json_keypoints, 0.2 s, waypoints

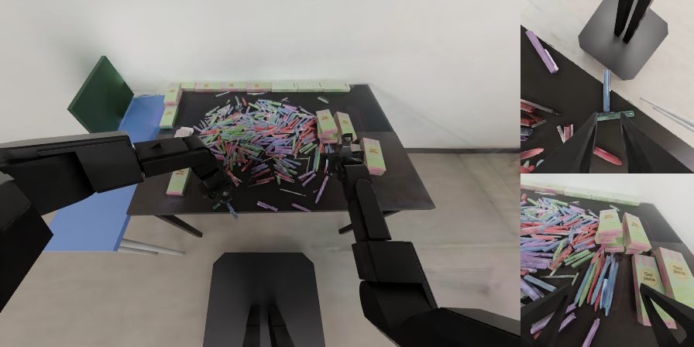R 600 -271 103, 82 -10 -56, -2 -99 14, 99. L 438 156 57, -28 -20 -94, -60 80 1, 33. Base. Camera 217 25 626, 50 0 -87, 0 -100 0
{"right": {"points": [500.9, -259.1, 170.7, 601.0, -211.9, 95.2, 598.1, -329.8, 111.6]}, "left": {"points": [471.5, 180.2, 169.2, 421.8, 176.9, 56.9, 453.7, 134.7, 56.4]}, "base": [0.0, 0.0, 0.000]}

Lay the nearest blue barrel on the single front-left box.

{"right": {"points": [500.9, -259.1, 170.6, 600.9, -211.9, 95.0, 598.0, -329.8, 111.4]}, "left": {"points": [467.5, 175.2, 160.7, 418.5, 172.1, 48.0, 450.8, 129.4, 47.9]}}
